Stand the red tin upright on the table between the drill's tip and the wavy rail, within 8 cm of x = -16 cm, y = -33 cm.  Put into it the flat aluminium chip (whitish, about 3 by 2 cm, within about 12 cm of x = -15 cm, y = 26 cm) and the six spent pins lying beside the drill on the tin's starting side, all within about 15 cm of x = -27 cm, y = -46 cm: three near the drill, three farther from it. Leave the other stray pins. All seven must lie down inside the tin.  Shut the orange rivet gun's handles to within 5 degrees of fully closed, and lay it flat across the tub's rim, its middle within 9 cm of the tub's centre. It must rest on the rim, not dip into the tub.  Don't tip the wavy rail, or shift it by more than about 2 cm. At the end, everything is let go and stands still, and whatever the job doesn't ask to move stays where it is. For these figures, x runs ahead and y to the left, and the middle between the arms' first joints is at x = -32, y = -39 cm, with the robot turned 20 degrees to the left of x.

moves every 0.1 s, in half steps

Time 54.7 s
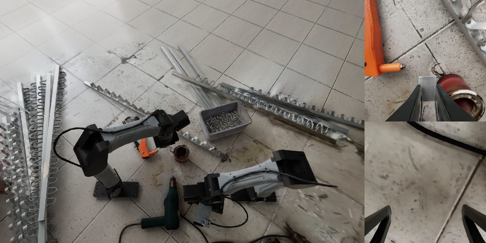C560 R519724270497599483404501529095 L477706335493599516594501534019

L557500471500510500500
L555502473500510500500
L549502478500510500500
L533498486
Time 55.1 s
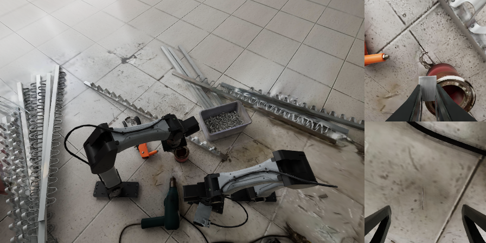C560 R519724270497599483404501529095 L485708332493599515596502529019

L527496489
L525496489502504498500
L527496489502506498500
L525496489502506498500
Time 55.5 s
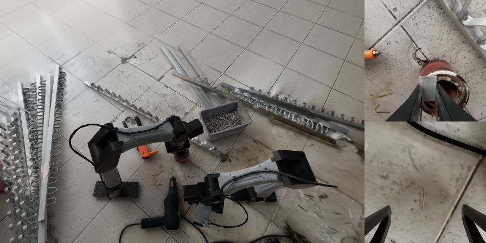C560 R519724270497599483404501529095 L489709330494599515596502527019

L524494491
L522494491500506498500
L522494491500506498500
L520496491
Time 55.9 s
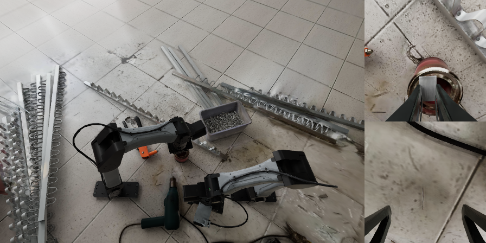C560 R519724270497599483404501529095 L492710330494599516597502526019

L514494491
L510492492
L508490494
L508490494
L506490494
L506492492
L506492492
L506492492
L506492494
L504492494
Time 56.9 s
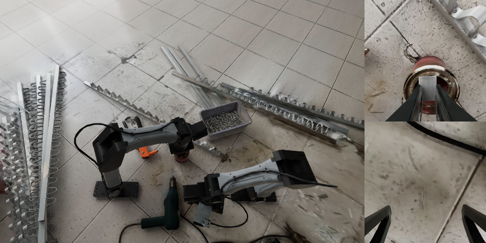C560 R519724270497599483404501529095 L493710329495599516597501525019

L504492494
L502494494
L502494494
L502494494
L502494494
L502494494
L502494496
L500494496
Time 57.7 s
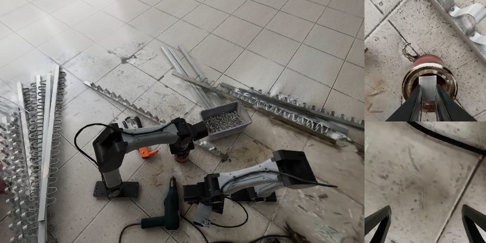C560 R519724270497599483404501529095 L493710329495599516597501524019

L498496498
L496498498
L496498496
L496498496
L496498496
L496498498
L496498498
R500500500500500500460 L498500492
R500500500500500500460 L501502486
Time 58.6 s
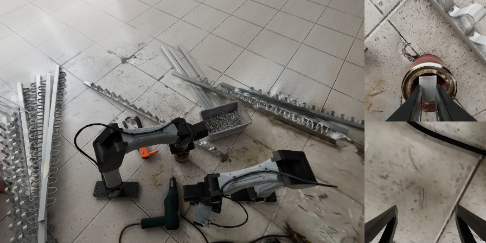C560 R519724270497599483404501529077 L494710329495599516597501524019

R500500500500500500460 L501504484
R500500500500500500465 L499510486
R500500500500500500473 L496516492
R500500500500500500490 L496522496
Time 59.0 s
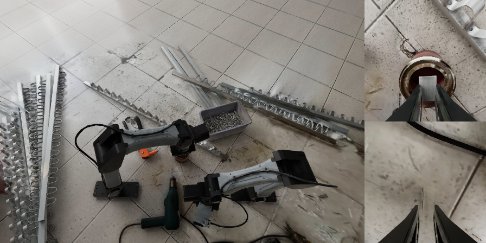C560 R519724270497599483404501529022 L495710327496599516597500524019

L494526496
L496526496
L496528496
L496530496
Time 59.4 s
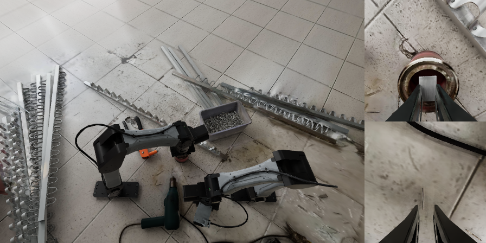C560 R519724270497599483404501529021 L494712327496599516597500524019

L496532496
L496534498
L496532498
L496528498
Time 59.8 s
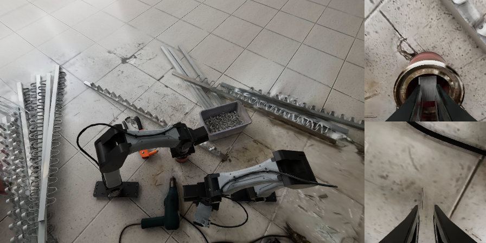C560 R519724270497599483404501529021 L494715327496599516597500524019

L496522498
L496516498
R502504498500498500500 L496516496
R504510494500496500500 L494514496
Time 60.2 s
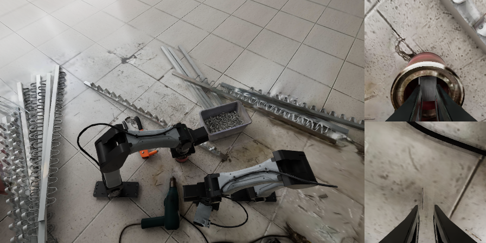C560 R519724270497599483404501528021 L495716327496599516597500524019

R506512494 L492514496
R508516494500496500500 L492514496
R510518494500496498500 L492514496
R510518494 L492514496
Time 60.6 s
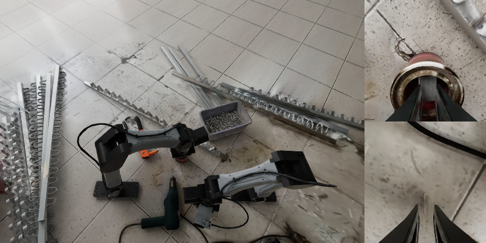C560 R520726269497599483404501526021 L495716327496599517597499524019

R508520496 L492514496
R508522498 L492514496
R506520500 L494512496
R506520500 L496508498
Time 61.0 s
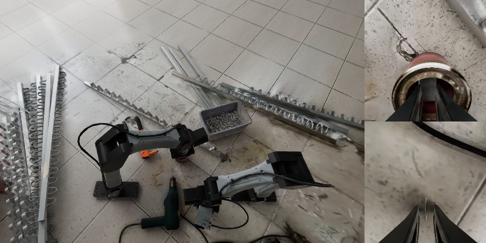C560 R520728268497599483403502526021 L494717327495599516597501524019

R504520500 L500504500
R500500500 L500500500
hold
R500498500
hold
R500504500500500500479 L500500500500500500514
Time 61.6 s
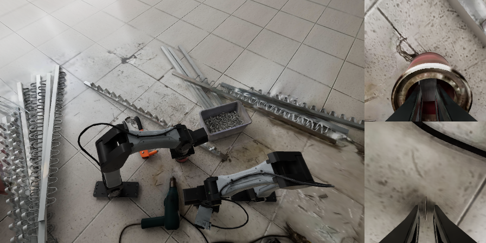C560 R520728268497599483403502526014 L494717327495599516597501524020

R498510500500500502479 L500500500500500500507
R498510500500500500492 L500478500
R502510500 L498456500
R502486502500510500500 L482426503
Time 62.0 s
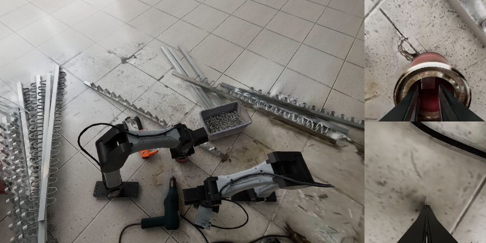C560 R520728268497599483403501526001 L494716327494599516597502524026

R502464502500518500500 L464400506
R500442504500532500500 L434410509502498498500
R496426508500540502500 L414424512502496500500
R498438508502536500500 L422452512
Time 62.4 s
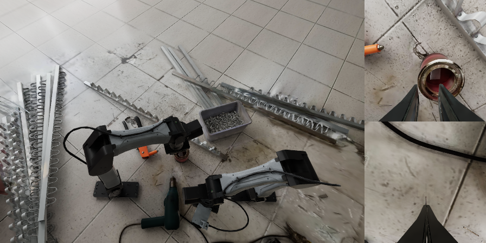C560 R518720268492598483407499538001 L487704328496599517596499527026

R505448518502540496500 L414474508
R505454526504544494500 L412480510500502504500
R503458526504538496500 L420478510
R498458532504540498500 L422470512504502500500
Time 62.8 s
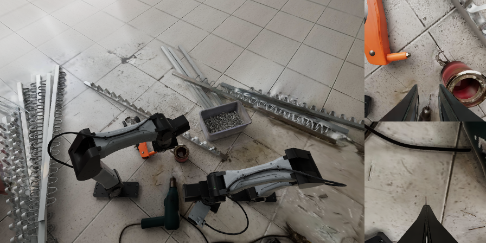C560 R518714269492598484415502553001 L475702330494599516596501529026

R494460536504542500500 L420472512
R494466536504540500500 L422478510504502502500
R490466545504542502500 L416476512
R486466551504546502500 L414474512504504502500
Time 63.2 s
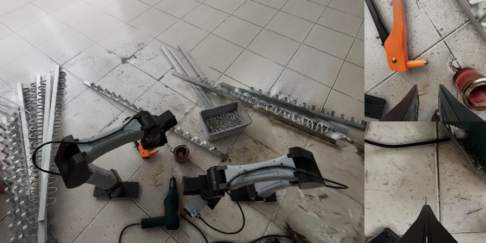C560 R516710274490599486427502568001 L463699332494598517595500531026

R488472547504538502500 L428478509
R483476553504540502500 L428478507502504502500
R479482563504544500500 L426480508502506504500
R470488580504552500500 L416482510502504504500
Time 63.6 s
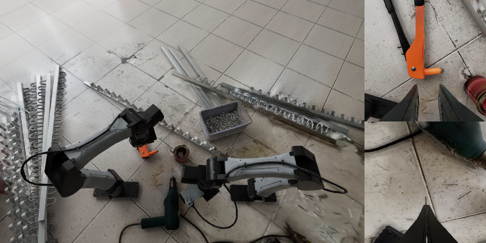C560 R513707282487599489443502582001 L452697334493598518594500533026

R466496586504554500500 L416480506502504502500
R466500588504554500500 L424480506502506502500
R462498588504554502500 L430480505502508502500
R458496590504554504500 L436482503502508500500
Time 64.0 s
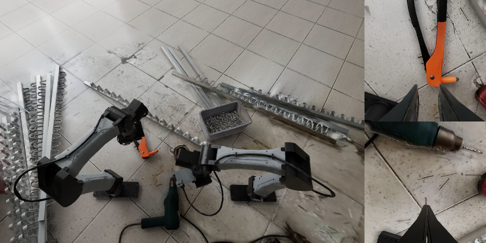C560 R509708295487599492468504595001 L440694336492598519593501536026

R456496592506554504500 L438484503502508500500
R456498592506554504500 L440484501502508500500
R458498592506554504500 L442484503502510500500
R458498594506554504500 L444484503502510500500
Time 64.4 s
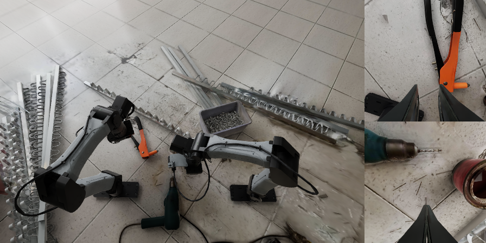C560 R503708308486599496494503600001 L429693337491598518593501538026

R460498594506556502500 L446484505502510500500
R461498596506556502500 L448482504504510500500
R463498596506556502500 L450480508506510498500
R468498586506552502500 L450476510508510498500
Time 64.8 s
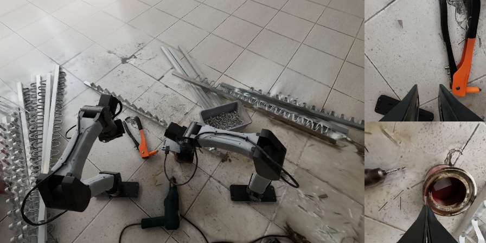C560 R496709321485599500520503598001 L420693338491598516592502539026

R474498575506546502500 L451474512508510498500
R484496551506532500500 L449470516510510500500
R494496532506520500500 L447468519510510500500
R501496520506512500500 L445470521510510500500
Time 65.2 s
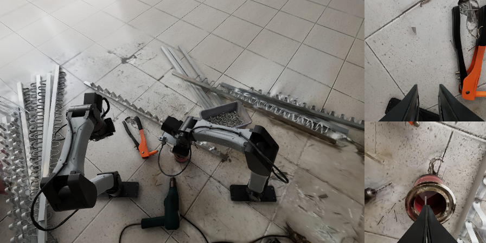C560 R493709327485599503534502594000 L410691339491598517592502540026

R503498516504508500500 L443472521510510500500
R503498516504506500500 L441472523510510502500
R503498516504504500500 L439470523510508502500
R503498516504504500500 L433470525510508502500
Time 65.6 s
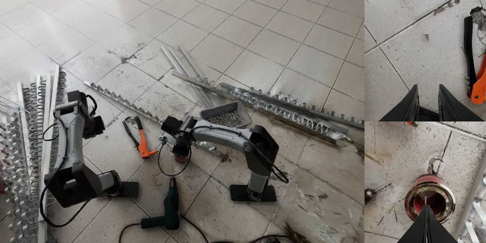C560 R493709327485599503535502594000 L400689340491598516591501542026

R503498514504504500500 L427468526510508502500
R503498514506504500500 L429468525512508501500
R503498514506504500500 L439470525512510503500
R503498514504504500500 L451472524512510503500
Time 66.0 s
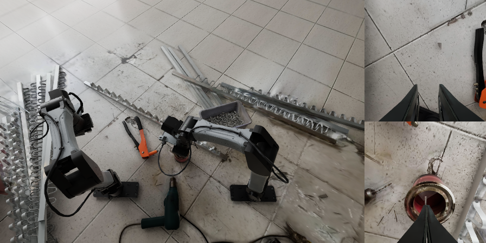C560 R493709327485599503535502594000 L389687341492598516590501543026

R503498514504504500500 L459474524512510503500
R503498514504504500500 L465474522512508503500
R503498514504504500500 L469476520512506503500
R503498514504504500500 L473476519512506503500
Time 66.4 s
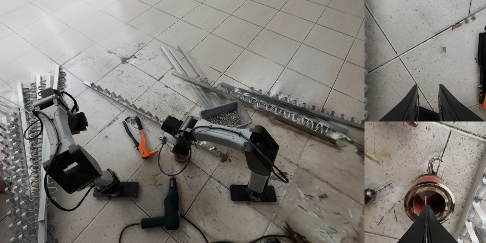C560 R494709327485599503535502594000 L384686342492598517591500542026

R503498512504504500500 L473476519512506503500
R500498510 L475478519512504503500
R498498506 L475478517510504504500
R498498506 L475478517510504504500
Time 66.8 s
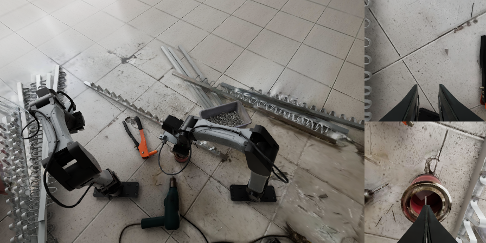C560 R494709328486599504536501593000 L381686343492598517591500541026

R498498504 L481478517510504504500
R496498504 L487478515510504504500
R496498504 L493480512510504504500
R496498504 L493480512510502504500
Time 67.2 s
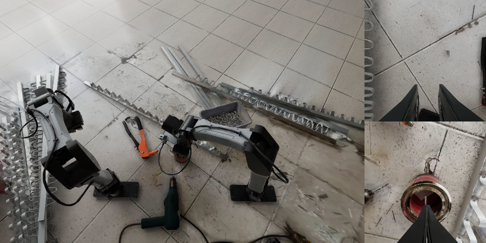C560 R494709328486599504536501593000 L380685344492598518591500541026

R496498504 L493482512510502504500
R498498504 L493482512510502504500
R496498504 L493482512510502504500
R496498504 L493482512510502504500
R496498504 L493482512510502504500
R498498502 L492482510510502504500
L494484508508502504500
L496488504506502502500
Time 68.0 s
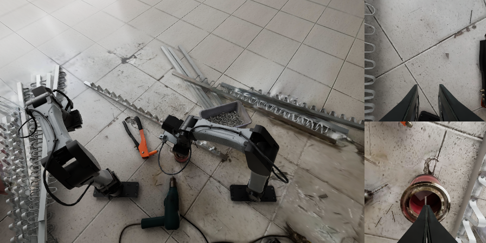C560 R494709328486599505536501593000 L379684345492598520591499541026

L498490504
L498492502
L500492502
L500494502
L500494502
L500494500
L500494500
L500494500
L500494502
L500494500
L500494500
L500494500
L500494500
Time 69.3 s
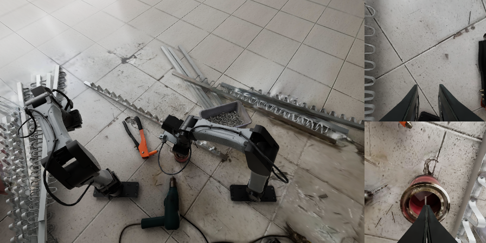C560 R494709328486599505536501593000 L379684345492597521592499540026

R504502498 L500494500502500502540
R508506494 L500494500502500502540
R510518494 L500494500502500502540
R512528491 L500496500502500502533
